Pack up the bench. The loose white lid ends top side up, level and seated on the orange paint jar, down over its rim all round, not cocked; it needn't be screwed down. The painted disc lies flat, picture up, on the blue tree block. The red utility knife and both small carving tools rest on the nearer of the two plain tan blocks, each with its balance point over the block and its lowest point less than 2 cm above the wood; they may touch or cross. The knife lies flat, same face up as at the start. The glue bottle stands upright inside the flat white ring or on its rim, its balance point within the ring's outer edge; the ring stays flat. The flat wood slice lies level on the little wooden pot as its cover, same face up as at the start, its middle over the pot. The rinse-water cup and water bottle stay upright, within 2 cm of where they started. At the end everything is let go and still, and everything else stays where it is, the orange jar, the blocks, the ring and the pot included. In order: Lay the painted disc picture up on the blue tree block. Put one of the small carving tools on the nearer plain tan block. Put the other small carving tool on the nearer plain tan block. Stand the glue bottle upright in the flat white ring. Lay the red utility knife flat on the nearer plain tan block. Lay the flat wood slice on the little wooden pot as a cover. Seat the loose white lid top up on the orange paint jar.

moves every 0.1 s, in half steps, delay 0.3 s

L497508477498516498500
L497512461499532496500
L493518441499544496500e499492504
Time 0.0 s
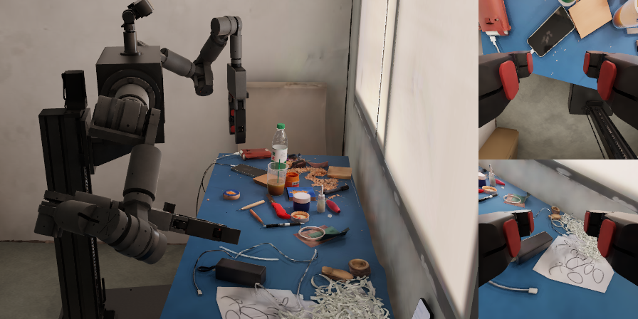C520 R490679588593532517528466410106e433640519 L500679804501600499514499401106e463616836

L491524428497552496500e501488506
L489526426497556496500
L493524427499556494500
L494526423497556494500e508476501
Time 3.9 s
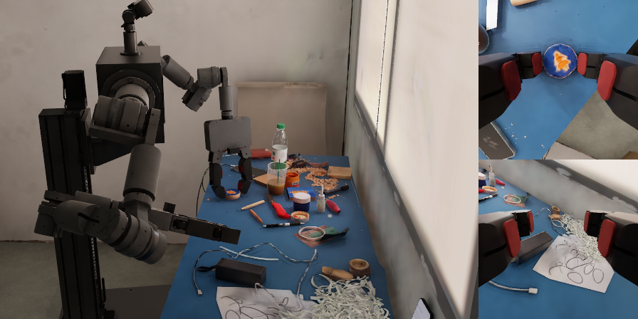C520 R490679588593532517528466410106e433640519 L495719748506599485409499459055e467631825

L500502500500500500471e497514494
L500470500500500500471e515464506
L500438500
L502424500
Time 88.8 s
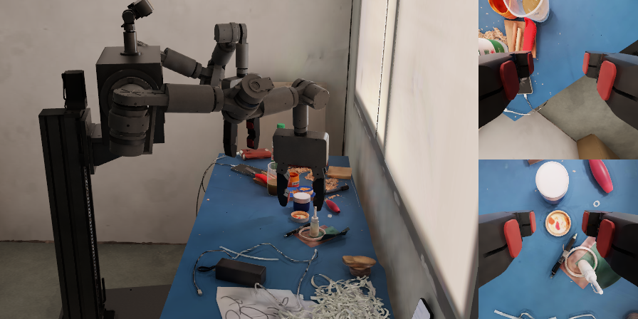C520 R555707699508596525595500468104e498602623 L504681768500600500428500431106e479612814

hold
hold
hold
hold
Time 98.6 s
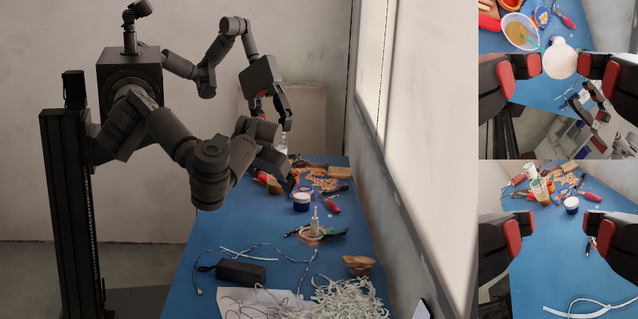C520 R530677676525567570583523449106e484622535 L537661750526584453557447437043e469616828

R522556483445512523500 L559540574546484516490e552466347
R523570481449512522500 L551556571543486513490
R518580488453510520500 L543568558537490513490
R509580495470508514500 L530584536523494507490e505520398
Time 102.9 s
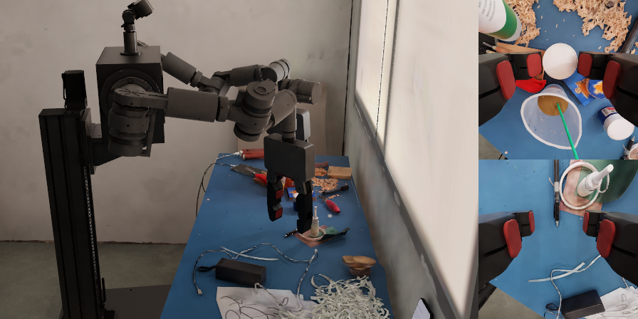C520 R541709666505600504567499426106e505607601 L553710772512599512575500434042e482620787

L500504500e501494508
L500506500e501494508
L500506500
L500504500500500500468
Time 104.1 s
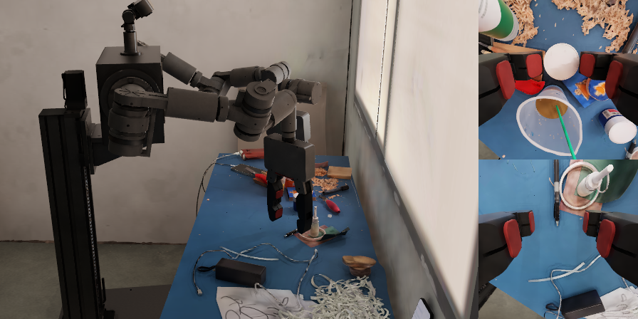C520 R541709666505600504567499426106e505607601 L554712772512598513575499434036e482620788

L504496497500500500540
L504492497500500500540
L502490496500500500510
L500484498500500500514
L500476498500500500508
L500474498493500505495
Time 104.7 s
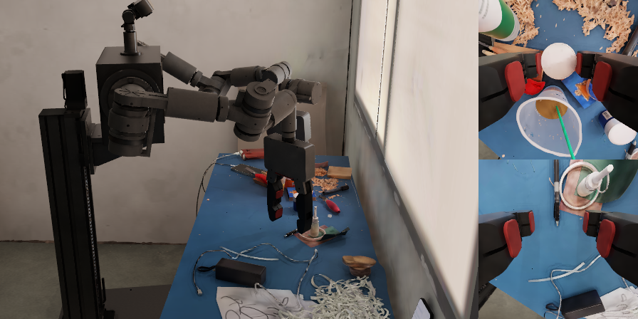C520 R541709666505600504567499426106e505607601 L554712772512598513576500434075e483619788

L499474496487500510500
L501468494487500510464
L502464496491500509460e509408475
L503476494495500505500
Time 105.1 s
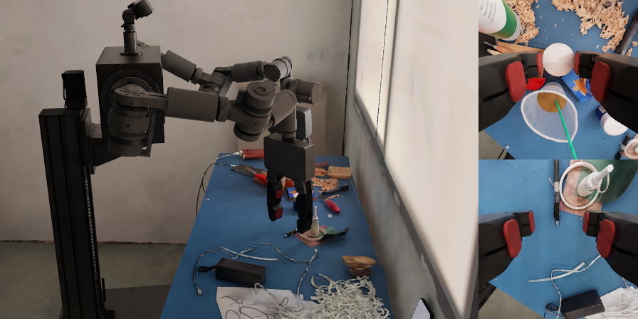C520 R541709666505600504567499426106e505607601 L554708772509599510575500434078e484614787

L502488496498500502507
L502496498e499506504
Le499512506
Le499512508
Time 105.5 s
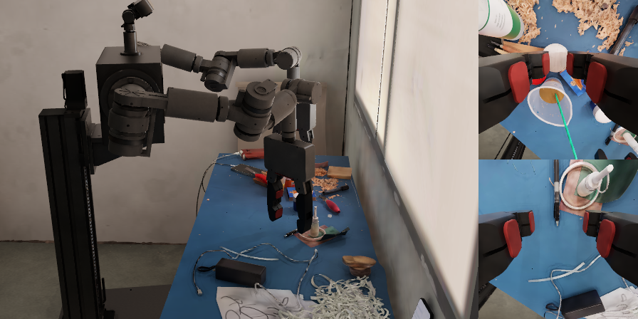C520 R541709666505600504567499426106e505607601 L555702772504600504576500435043e485600783

L500502500500500498471e501514510
L502504500498500498467e500516512
L502506498
L500504502e500502500
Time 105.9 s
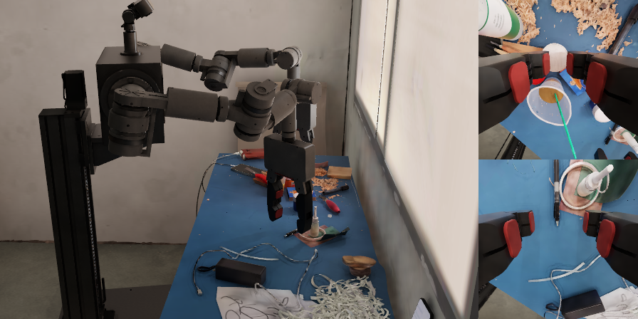C520 R541709666505600504567499426106e505607601 L555701771504600504575500434030e485600783

L500504502
L500506500
hold
L500504500
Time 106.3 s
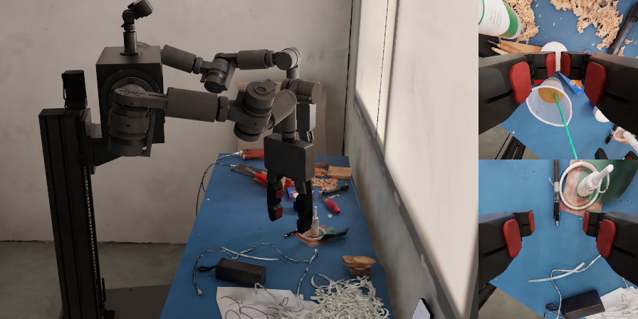C520 R541709666505600504567499426106e505607601 L555702771504600503575499434012e485602784

L500504502
L500504502
L500504502500500500506
L500506500500500500506
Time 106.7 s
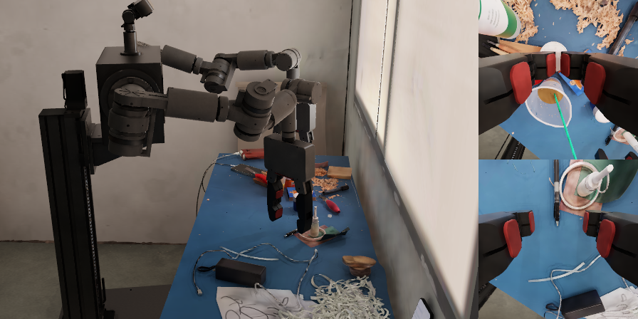C520 R541709666505600504567499426106e505607601 L555703771504600503575499434013e485602785

L500506500500500500507
L502504502500500498507
hold
L498502502e500498500
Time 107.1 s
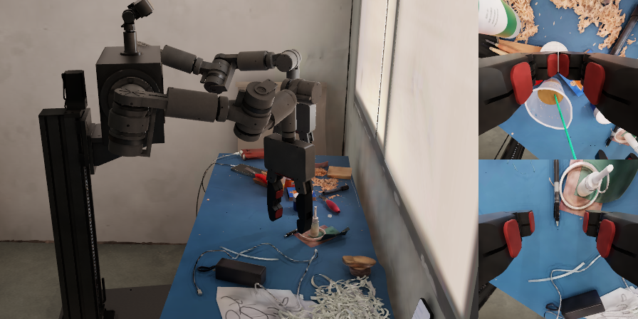C520 R541709666505600504567499426106e505607601 L555704771504600503576499435005e485603785

L500504502e500496498
L500506500e501496496
L500504500e501498496
L500504500e501500496
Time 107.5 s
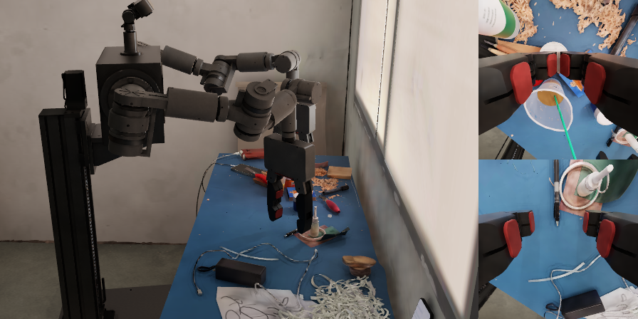C520 R541709666505600504567499426106e505607601 L555705771504600503575499434009e485604786

L500504500e501498496
L500506500
L500506500
L500504500
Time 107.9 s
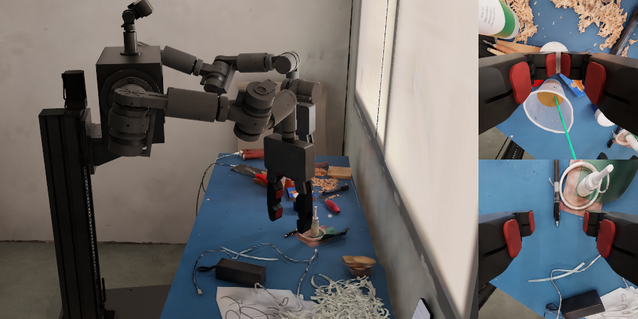C520 R541709666505600504567499426106e505607601 L555706771504600503575499434011e485605786

L500504502
L500506502
L500506500
L500506500
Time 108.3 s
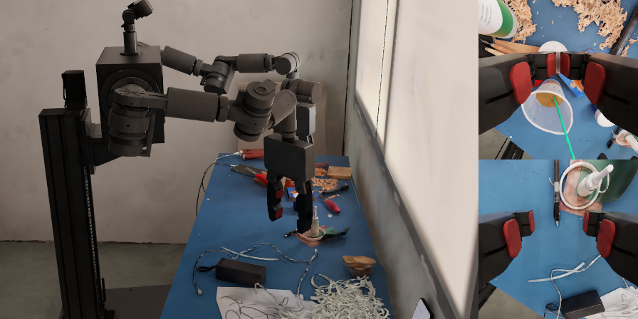C520 R541709666505600504567499426106e505607601 L555707771504600503575499434012e485605786

L500504500
L500500500
hold
L500498500
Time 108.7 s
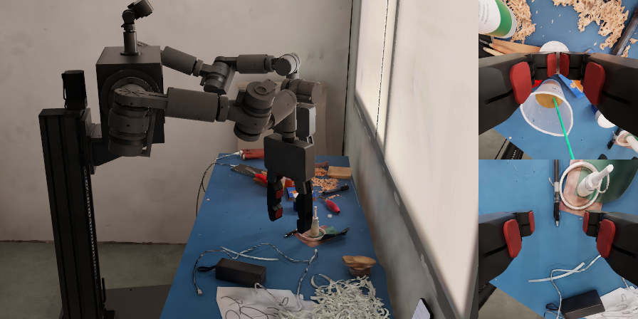C520 R541709666505600504567499426106e505607601 L555708771505600503575498434009e485605786

L500498500500500500507
L500478502500500500509
L500456502500500500508
L503434504504500497540
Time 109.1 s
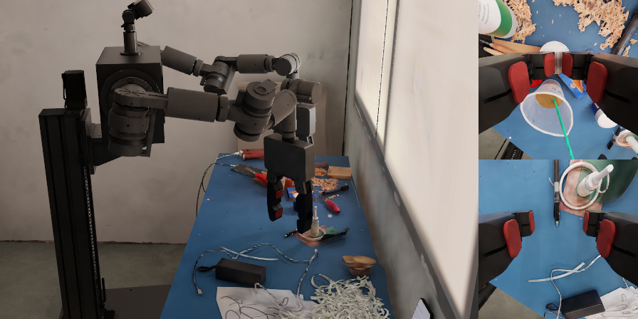C520 R541709666505600504567499426106e505607601 L555708771504600503576499434012e485604786

L505418505507500493540
L501418506509500491540
L500418502513500490540
L498456504509500493524
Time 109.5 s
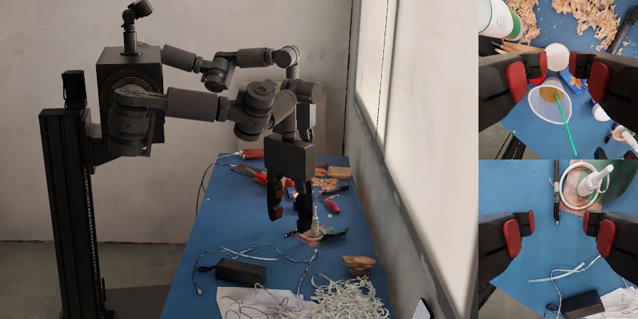C520 R541709666505600504567499426106e505607601 L555698771505600504575499434055e485600785

L500488502502500496507
hold
hold
hold
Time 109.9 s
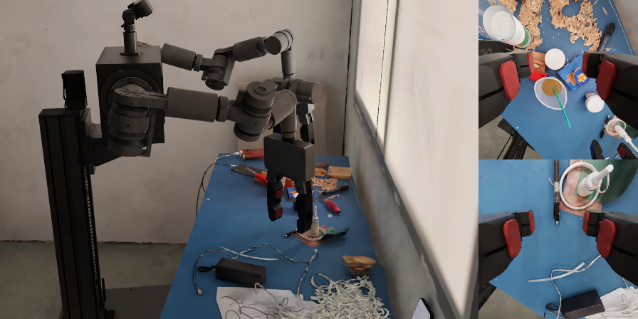C520 R541709666505600504567499426106e505607601 L556684771512599511575498434105e485598786

hold
hold
hold
hold
